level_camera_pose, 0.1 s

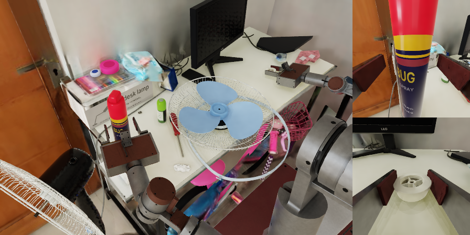R 459 793 1105, -71 24 66, 68 0 73, 47. L -177 633 588, -37 -4 93, 93 1 37, 84. Camera 816, 0 71 70, 100 0 0
R615698526429524566568500573047 L456658397463496593593501537084

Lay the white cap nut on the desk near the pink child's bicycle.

R615700526429524566568500573002 L454658401464496593593501536084
